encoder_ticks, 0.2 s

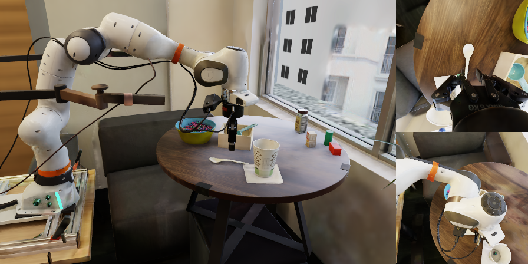R joints -12 20 -4 -93 2 114 3, 640 -173 71, 0 0 -100, 34 94 0, 36. Camera 272 -1163 548, 22 90 -38, 97 -24 0
1910,2279,2006,989,2069,3350,2079,36

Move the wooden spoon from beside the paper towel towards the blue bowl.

1912,2268,2004,970,2069,3357,2102,36
